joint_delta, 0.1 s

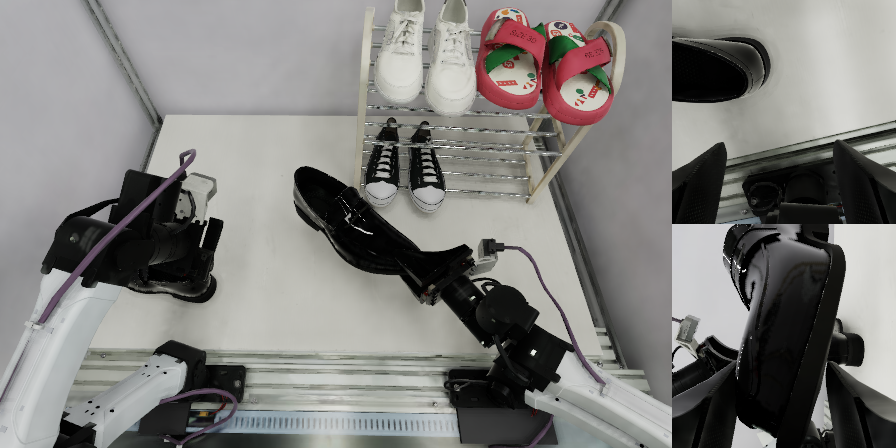R joints 51 24 11 11 16 84, 184 -96 226, 81 58 -4, 4 -12 -99, 49. L joints -17 54 69 -75 -7 2, 177 278 238, 51 -6 -86, -26 -96 -10, 62. Camera -119 15 861, 51 1 -86, 2 -100 -1

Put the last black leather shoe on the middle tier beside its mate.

R567411485458761524458 L514495470544376365501
